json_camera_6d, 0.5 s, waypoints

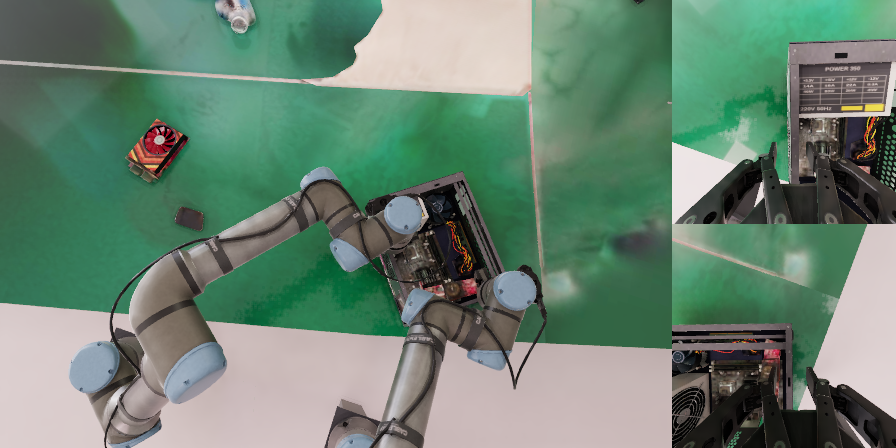R 378 191 1215, 13 22 97, 30 92 -25, 48. L 133 67 1251, 0 26 97, 95 -29 8, 48. Camera 1396, 0 -26 -96
{"right": {"position": [0.378, 0.191, 1.215], "rotation": [0.944, -0.326, -0.053, 0.304, 0.920, -0.246], "gripper": 0.048}, "left": {"position": [0.133, 0.067, 1.251], "rotation": [-0.302, -0.920, 0.249, 0.953, -0.291, 0.082], "gripper": 0.048}}

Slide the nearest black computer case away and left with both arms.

{"right": {"position": [0.381, 0.197, 1.241], "rotation": [0.944, -0.327, -0.053, 0.304, 0.920, -0.247], "gripper": 0.048}, "left": {"position": [0.133, 0.073, 1.275], "rotation": [-0.304, -0.919, 0.250, 0.953, -0.292, 0.084], "gripper": 0.048}}
